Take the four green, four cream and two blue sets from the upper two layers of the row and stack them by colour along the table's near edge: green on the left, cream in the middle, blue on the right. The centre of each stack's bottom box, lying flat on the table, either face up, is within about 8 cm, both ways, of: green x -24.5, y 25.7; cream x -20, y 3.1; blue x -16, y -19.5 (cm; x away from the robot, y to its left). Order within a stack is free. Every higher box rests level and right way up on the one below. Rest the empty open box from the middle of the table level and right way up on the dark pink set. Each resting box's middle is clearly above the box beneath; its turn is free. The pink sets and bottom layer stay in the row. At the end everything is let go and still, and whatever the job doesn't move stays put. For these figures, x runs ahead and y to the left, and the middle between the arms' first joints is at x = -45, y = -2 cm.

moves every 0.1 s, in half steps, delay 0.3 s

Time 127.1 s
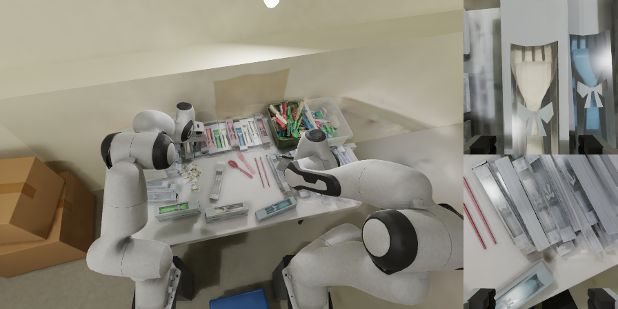C557 R568740379501600499597499475069e589624283 L435780450491599496598510517062e426658359

L500506502
L500504502
hold
hold
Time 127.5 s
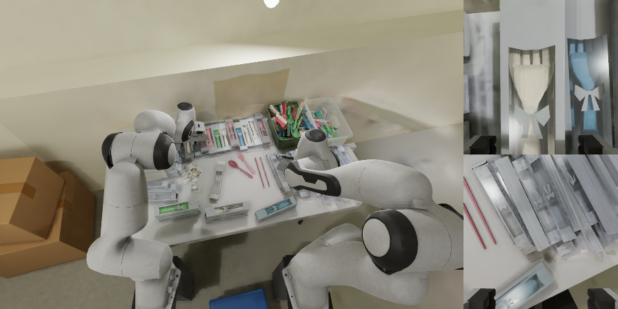C557 R568740379501600499597499475069e589624283 L436780451490599497598511518062e426658359

hold
hold
L500498500500500498460
L500500500500500498460
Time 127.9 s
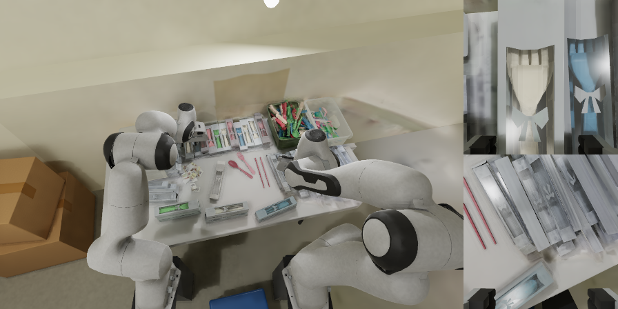C557 R568740379501600499597499475069e589624283 L436780451489599498598511519062e427658359

L500500500500500498460
L500500500500500498462
L500500500500500498463
L500500500500500498463
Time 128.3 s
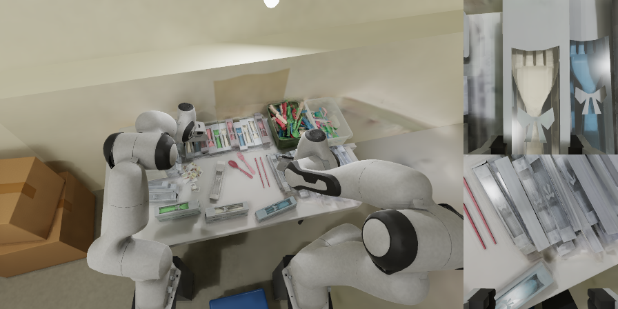C557 R568740379501600499597499475069e589624283 L436780451489599498598511519038e427658359

L502482500
L502462500
L504424499
L508386497
L523374454498510498490
L539374415496518499490
